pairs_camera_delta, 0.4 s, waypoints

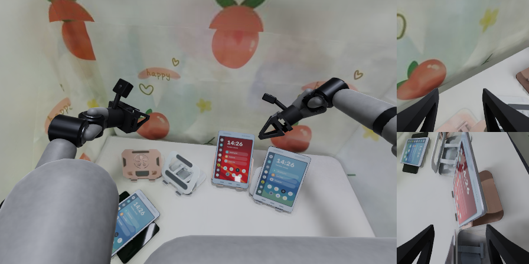R 223 10 681, -73 58 36, 33 -16 93, 54. L -189 -57 651, 52 -15 84, 80 43 -42, 47. Base. Camera 675, 0 -71 -71

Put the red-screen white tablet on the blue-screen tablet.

R: position x=-28 y=+11 z=+26 rotation rx=-2.2 ry=-4.1 rz=+0.1 grip=+1 | L: position x=+0 y=+0 z=+0 grip=-1 | base forward=+0 left=+0 turn_left=+0.0
